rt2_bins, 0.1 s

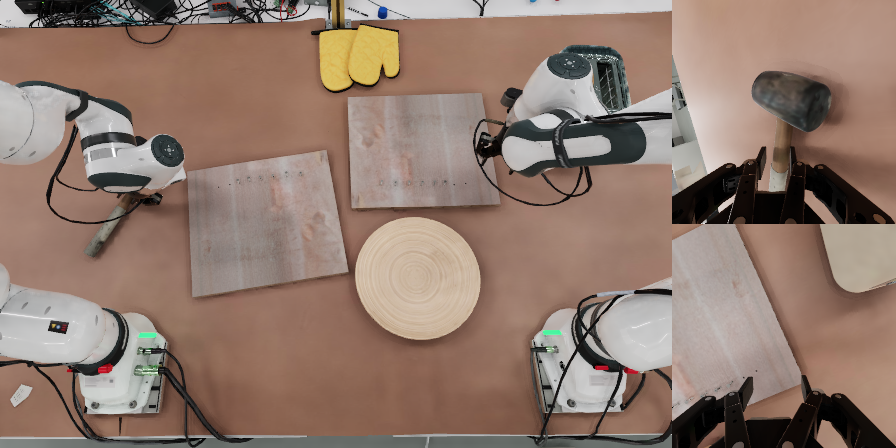R 399 -375 109, 0 0 -100, -37 -93 0, 66. L 368 575 37, 8 63 -77, -24 -74 -63, 34. Camera -97 -4 1034, 36 3 -93, -1 -100 -3

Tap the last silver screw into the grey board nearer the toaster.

0 128 128 128 128 128 128 65 128 123 138 129 128 128 133
